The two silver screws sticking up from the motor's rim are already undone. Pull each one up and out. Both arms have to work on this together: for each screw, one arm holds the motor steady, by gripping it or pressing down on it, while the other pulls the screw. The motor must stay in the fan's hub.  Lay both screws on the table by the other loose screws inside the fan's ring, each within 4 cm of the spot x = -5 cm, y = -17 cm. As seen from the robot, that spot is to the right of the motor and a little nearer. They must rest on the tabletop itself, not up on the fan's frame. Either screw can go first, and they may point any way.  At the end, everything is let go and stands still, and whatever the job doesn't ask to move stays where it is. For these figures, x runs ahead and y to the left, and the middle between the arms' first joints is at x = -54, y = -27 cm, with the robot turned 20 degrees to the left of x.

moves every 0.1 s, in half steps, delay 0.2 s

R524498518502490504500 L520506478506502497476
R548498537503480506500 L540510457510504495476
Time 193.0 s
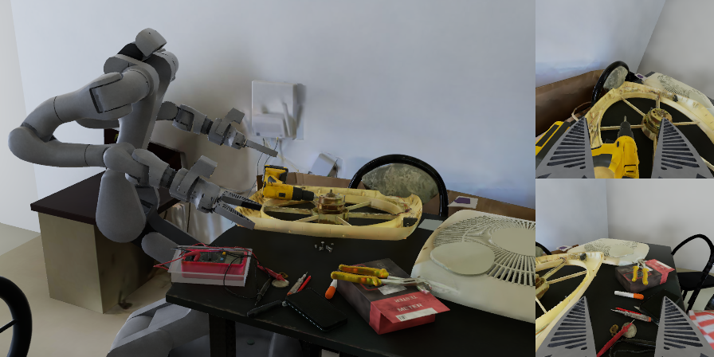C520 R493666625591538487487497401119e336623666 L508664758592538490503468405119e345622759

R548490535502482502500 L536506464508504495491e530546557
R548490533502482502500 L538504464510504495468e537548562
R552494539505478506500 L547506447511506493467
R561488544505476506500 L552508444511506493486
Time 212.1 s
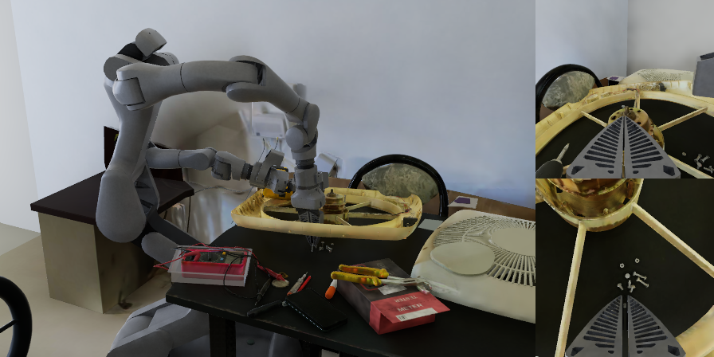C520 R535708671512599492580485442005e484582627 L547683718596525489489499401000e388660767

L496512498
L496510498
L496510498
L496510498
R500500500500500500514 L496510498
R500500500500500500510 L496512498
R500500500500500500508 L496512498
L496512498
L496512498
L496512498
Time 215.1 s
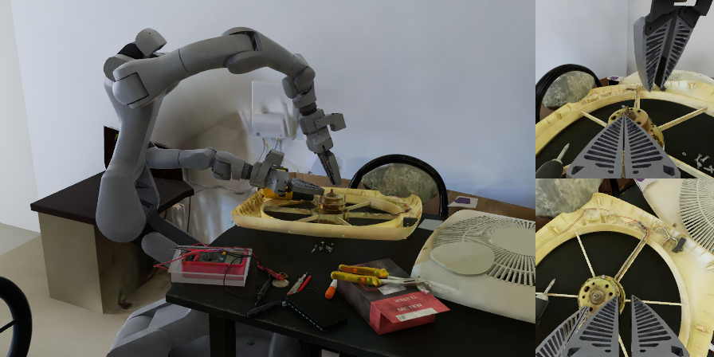C520 R556670704538592494531481407019e484567643 L547683718596525489489499401000e388660767

R525510546505518491505 L496512498
R518524538505514491505 L496512498
R513526531505512493500 L496512498
R511522523504512496500e502544520 L496512498
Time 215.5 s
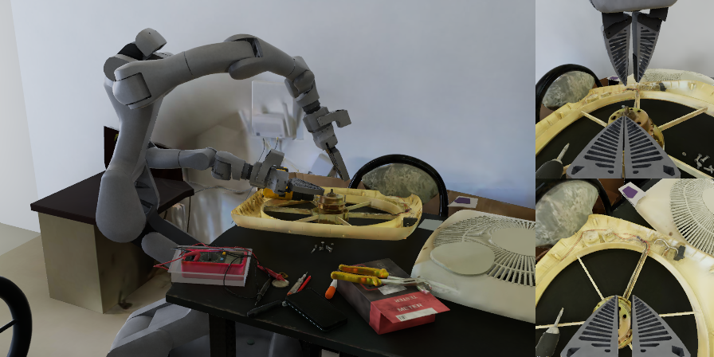C520 R564670714544589492516483403022e484572652 L547683718596525489489499401000e388660767

R507516513502508498500e502540514 L496512498
R499520508 L496512498
R498518504 L496512498
R500514502500502500500 L496512498
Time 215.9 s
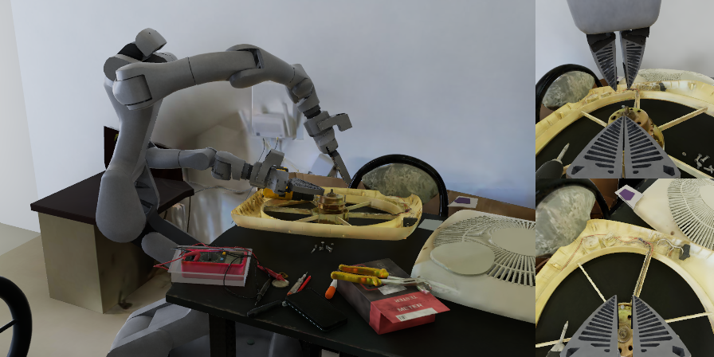C520 R566674717546588490510484402023e485579656 L547683718596525489489499401000e388660767

R500512502 L496512498
R500512500 L496512498
R500514498500502500500 L496512498
R500514500 L496512498
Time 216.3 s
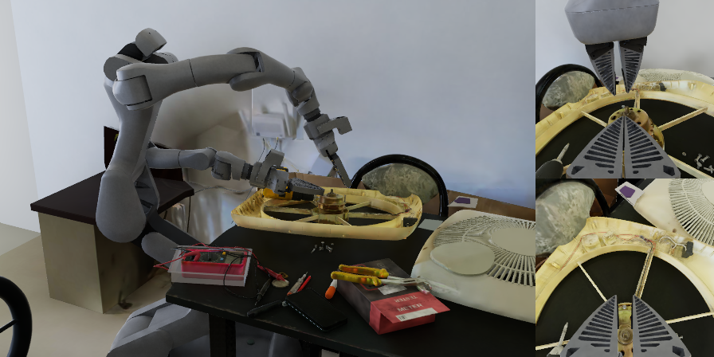C520 R566677718546588490509484402023e485581657 L547683718596525489489499401000e388660767

R500508500 L496512498
Re501508492 L496512498
L496512498
R496502500 L496512498
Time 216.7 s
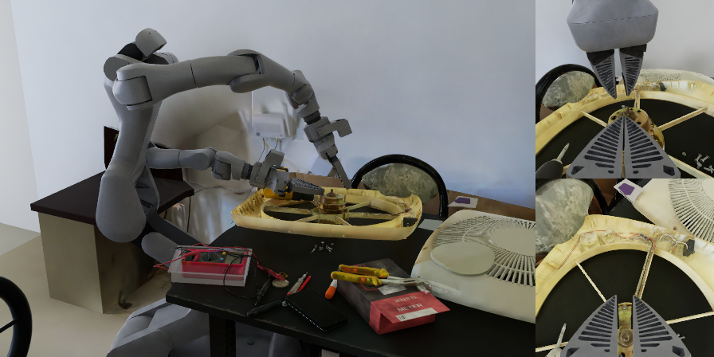C520 R566679718546588490508484402023e485583657 L547683718596525489489499401000e388660767

L496512498
L496512498
L496512498
L496512498
L496512498
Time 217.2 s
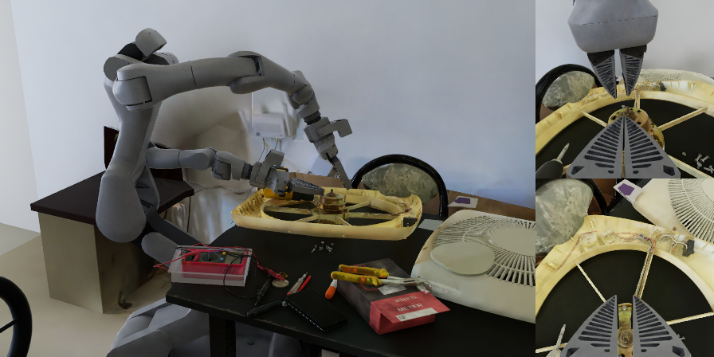C520 R566679718546588490508484402023e485583657 L547683718596525489489499401000e388660767

L496512498
R496506500500500500495 L496512498
R496510498500500500495 L496512498
R498510498 L496512498
R500510498 L496512498
R502512496 L496514498
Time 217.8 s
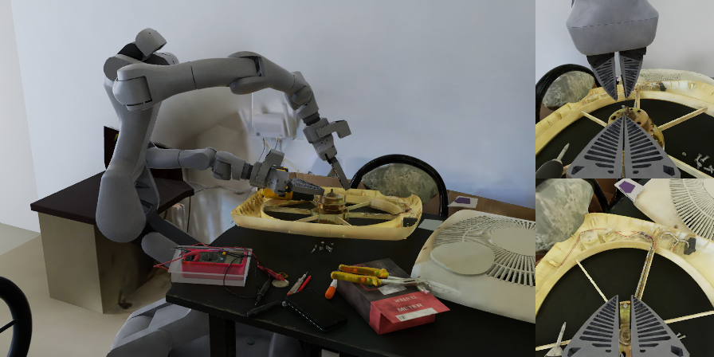C520 R565680718546588490508485402018e485584657 L547683718596525489489499401000e388660767

R502512496 L496514498
R502512496 L496512498
R502512496 L496512498
R504514496 L496512498
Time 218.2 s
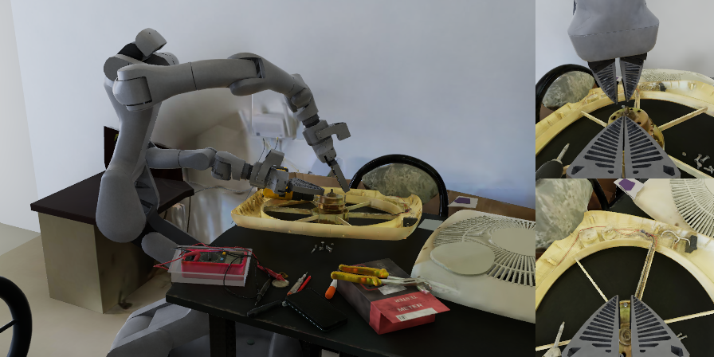C520 R565682718546588490508485402018e485585656 L547683718596525489489499401000e388660767

R504514498 L496512498
R504512498 L496512498
R504510498 L496512498
R504510498 L496512498
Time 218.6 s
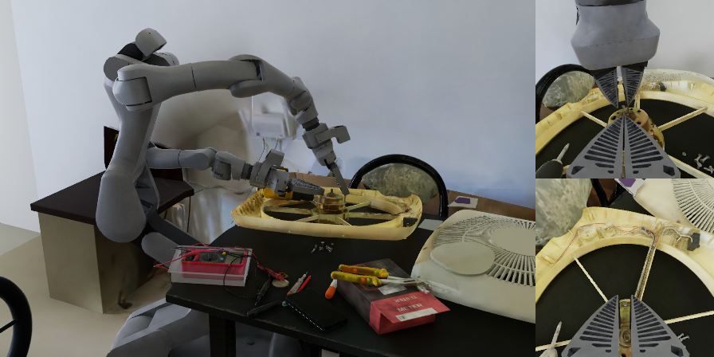C520 R565684717546588490508485402018e485586656 L547683718596525489489499401000e388660767

R504506498502500498483 L496512498
R504504498502500498483 L496512498
R504502498 L496512498
L496512498
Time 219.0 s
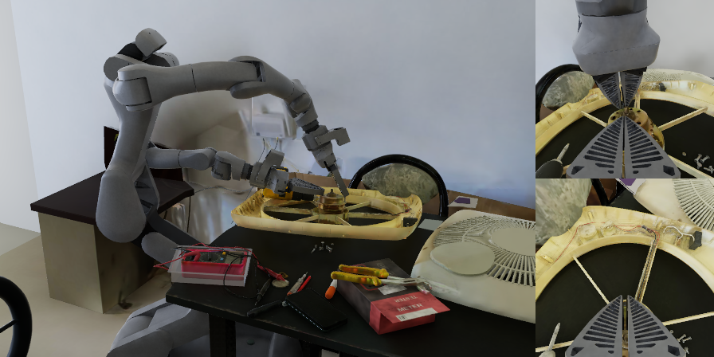C520 R565686717546588490508485401005e485587656 L547683718596525489489499401000e388660767

R500500500 L496512498
L496512498
L496514498
L496514498
L496514498
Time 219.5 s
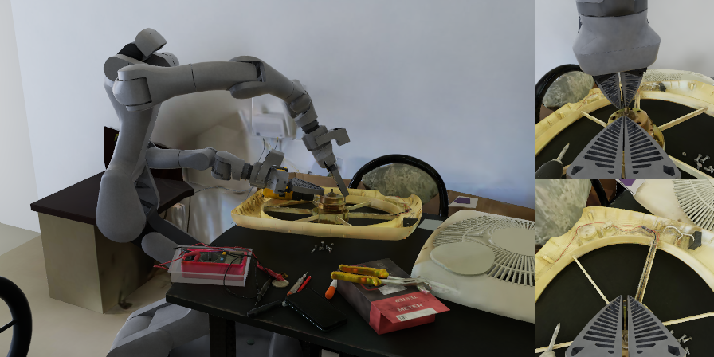C520 R565686717547588491508485401005e485586655 L547683718596525489489499401000e388660767

R502496500 L496514498
R502490502 L496512498
R502474504 L496512498
R505458508 L496512498
R503432506501496506496 L496512498
R502414502501492512496 L496512498
R491430475499492512496 L496512498
R475458450499492512496e505466449 L496510498
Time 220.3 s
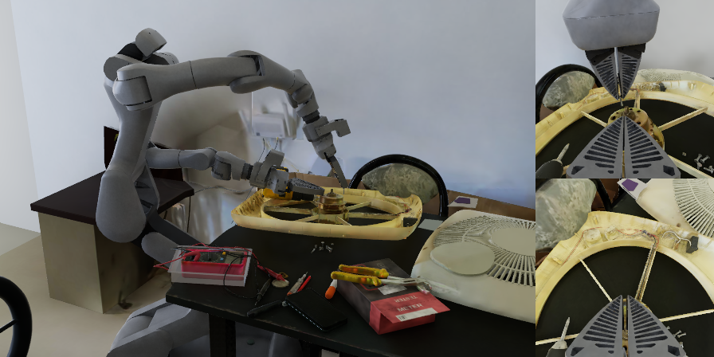C520 R564677719543590492511486402005e485582655 L547683718596525489489499401000e388660767

R468472445499492512496e503466439 L496510498
R467486439499494512496 L496510498
R465498437501492512496 L496512498
R463504436502492514496 L496512498
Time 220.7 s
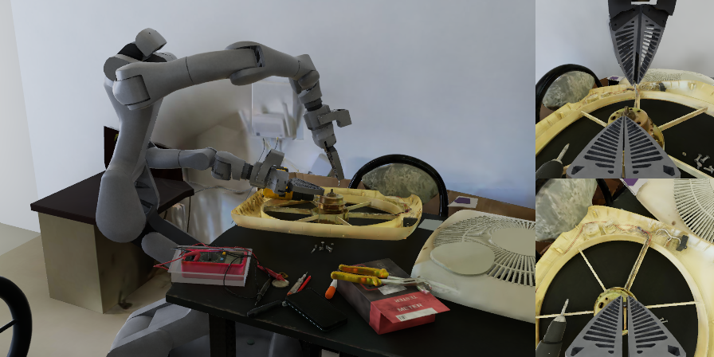C520 R558669710535594494518487402005e485576647 L547683718596525489489499401000e388660767

R479500458501496508496 L496512498
R480502460501496508496e493468471 L496512498
R466506447499494510496e490464463 L496512498
R463496440499492510496 L496512498
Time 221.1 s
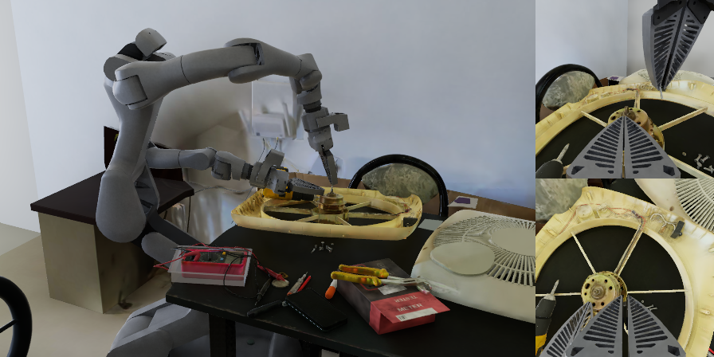C520 R552670700527596496523490403005e485572637 L547683718596525489489499401000e388660767

R478498462501496508496 L496512498
R480504460501496508496 L496512498
R468510447501492510496e488482467 L496512498
R461514436499492512496e486480461 L496512498
